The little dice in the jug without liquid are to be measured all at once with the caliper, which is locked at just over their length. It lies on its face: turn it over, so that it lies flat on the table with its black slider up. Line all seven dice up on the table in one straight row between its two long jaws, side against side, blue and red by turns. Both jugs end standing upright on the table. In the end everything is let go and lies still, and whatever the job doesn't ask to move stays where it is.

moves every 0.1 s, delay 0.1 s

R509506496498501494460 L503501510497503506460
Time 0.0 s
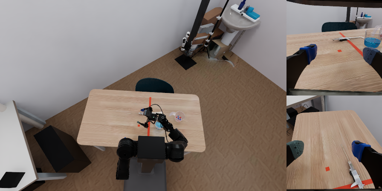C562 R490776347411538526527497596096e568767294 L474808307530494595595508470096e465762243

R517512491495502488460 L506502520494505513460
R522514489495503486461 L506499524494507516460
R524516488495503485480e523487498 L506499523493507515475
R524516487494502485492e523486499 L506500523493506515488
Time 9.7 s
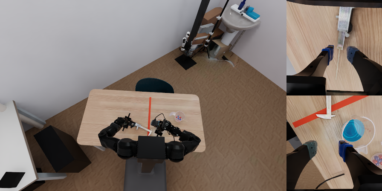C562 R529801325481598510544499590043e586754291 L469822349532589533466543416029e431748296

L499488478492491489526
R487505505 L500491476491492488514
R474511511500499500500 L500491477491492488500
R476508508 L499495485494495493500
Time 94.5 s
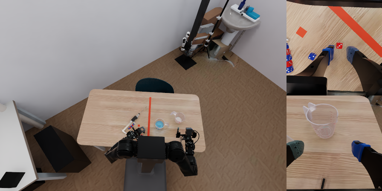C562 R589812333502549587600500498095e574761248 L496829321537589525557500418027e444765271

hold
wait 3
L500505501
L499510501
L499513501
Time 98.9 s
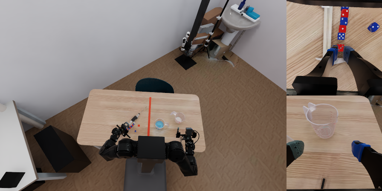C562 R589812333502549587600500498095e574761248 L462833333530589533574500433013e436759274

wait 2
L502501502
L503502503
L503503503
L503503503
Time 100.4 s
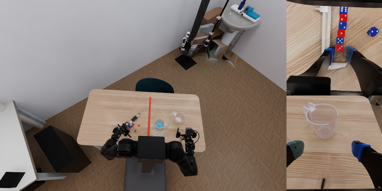C562 R589812333502549587600500498095e574761248 L464834335530589533574500433022e437760275

L500485501
L502478501501503500500
L503478497500507500500
L510485496500513500506
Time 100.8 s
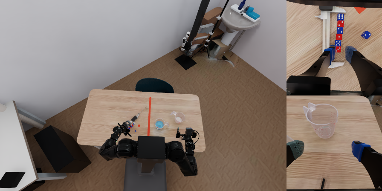C562 R589812333502549587600500498095e574761248 L465828335532589533572500430022e435759275

L513494496500516501506
L516497497500518501500e495495515
L517497500501518500500e495494518
L515496502502519500500
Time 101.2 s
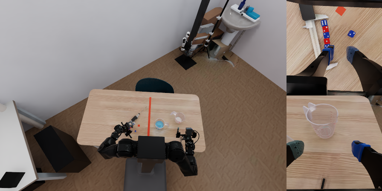C562 R589812333502549587600500498095e574761248 L471826332538590523554499416027e434757278

L514496503502519500500
L514498502501517500500
L515499502501514500500e500496518
L512499502501510499500e498494518
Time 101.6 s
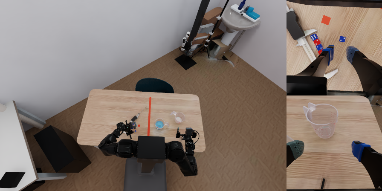C562 R589812333502549587600500498095e574761248 L479826331543590512527499404027e434756284

L505501503501506500500
L499504504501503501500
L501507501500503500500
L503507499e500496511
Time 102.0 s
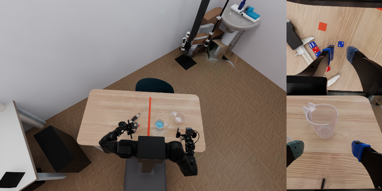C562 R589812333502549587600500498095e574761248 L479827331543590510521500402027e434756288

L503507500500502500500e499494513
L500504501500503500500
L498500505
L499499503
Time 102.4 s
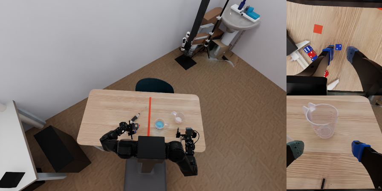C562 R589812333502549587600500498095e574761248 L481829331544589508518500402027e434755291

hold
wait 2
L500504500
L500508499
L500509499
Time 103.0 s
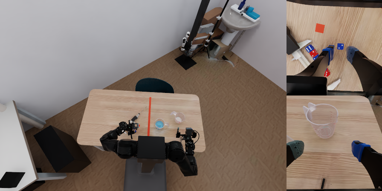C562 R589812333502549587600500498095e574761248 L480830331544589508518500402027e435755292

L501508499e501498508
L501507500e501497510
L500506501
L500504504
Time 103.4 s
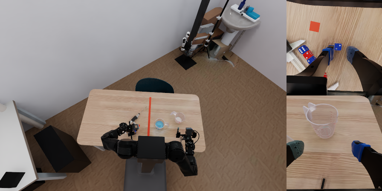C562 R589812333502549587600500498095e574761248 L480834331544589508518499402027e436755294

L502502501
hold
hold
hold
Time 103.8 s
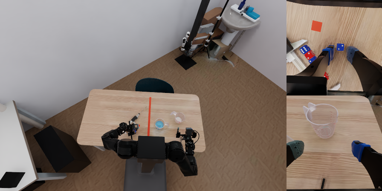C562 R589812333502549587600500498095e574761248 L480834331544589508518499402027e436755294

L501500500500501500481
L500500501500501500481
L500500500500500500491
hold
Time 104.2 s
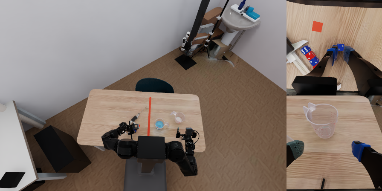C562 R589812333502549587600500498095e574761248 L480834331544589508518500402013e436755294

hold
hold
L500500500500500500505
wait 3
L500492500
L500484500
L494479500501496500500
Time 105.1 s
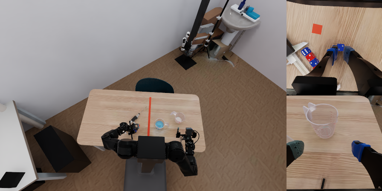C562 R589812333502549587600500498095e574761248 L482832331545589508517500402013e435754294

L488477499500493501500
L479487495500487501500
L473497494500482501500
L470503489498481501500
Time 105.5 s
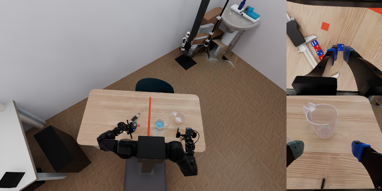C562 R589812333502549587600500498095e574761248 L475825331543589517535501406013e429749290

L472503489498481501500e489486488
L472503490499481501500
L472502490499482500500
L474503490498482500500
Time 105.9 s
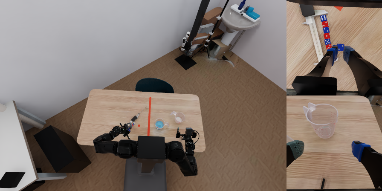C562 R589812333502549587600500498095e574761248 L465826329537589528559501419013e426744285

L476504492498483501500
L486502494499491500500
L494506498500495500500
L497511504500494500500
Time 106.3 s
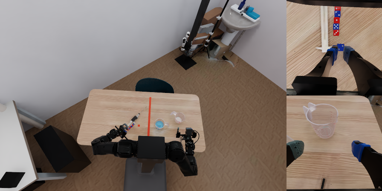C562 R589812333502549587600500498095e574761248 L458827328531589532571501430013e424743282

L499509503500496500500
L503507504
L503506504
L504507504
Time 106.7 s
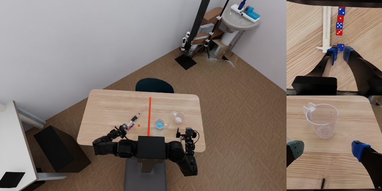C562 R589812333502549587600500498095e574761248 L459830329530590533574500432013e426745283

L503506505
L503506506
L503506505
L503504503
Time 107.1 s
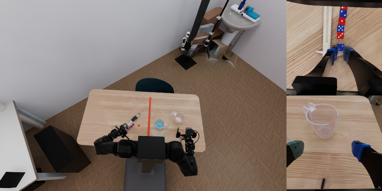C562 R589812333502549587600500498095e574761248 L460832330530589534574501433013e427747283

L502502501
hold
hold
hold
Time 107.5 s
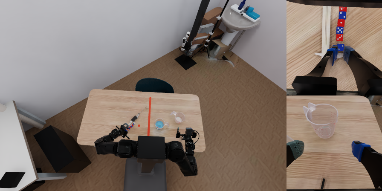C562 R589812333502549587600500498095e574761248 L460833331530589534574500433013e428749284

hold
L500502502
L501503503
L503503503
L503501503
L502500502
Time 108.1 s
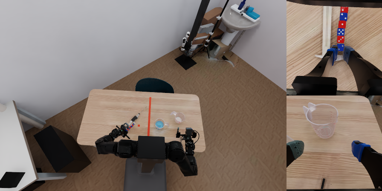C562 R589812333502549587600500498095e574761248 L461834332530589534574501433013e428749284

hold
L500500500499500500514
L500500500499500500509
hold
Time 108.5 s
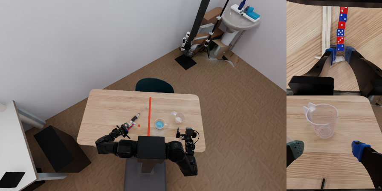C562 R589812333502549587600500498095e574761248 L461834332530589534574501432023e429750285

hold
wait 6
L500493500
L500485500
L505469507
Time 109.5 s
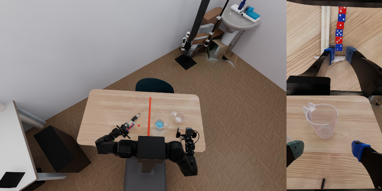C562 R589812333502549587600500498095e574761248 L462831332531589532573499432022e428748285

L508457513
L516448523503500500538
L519446528503500500538
L513465520502501499523
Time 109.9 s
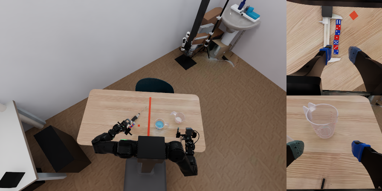C562 R589812333502549587600500498095e574761248 L467817336530590531574499433045e425743285

L505485511503501499505
L498499501
hold
hold
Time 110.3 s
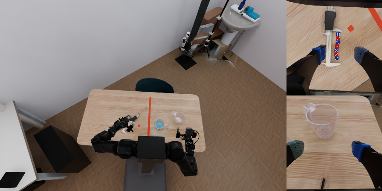C562 R589812333502549587600500498095e574761248 L469810341531589534574500433059e424741287

hold
hold
hold
hold
hold
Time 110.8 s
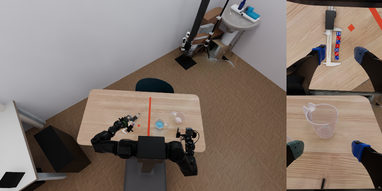C562 R589812333502549587600500498095e574761248 L469810341531589534574500433059e424741286

hold
hold
hold
hold
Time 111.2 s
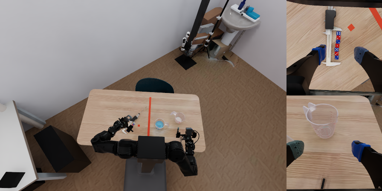C562 R589812333502549587600500498095e574761248 L469810341531589534574500433059e424741286

hold
hold
hold
hold
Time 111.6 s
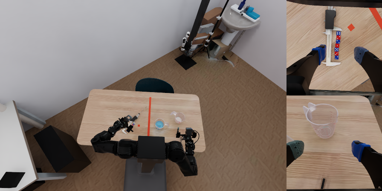C562 R589812333502549587600500498095e574761248 L469810341531589534574500433059e424741286

done
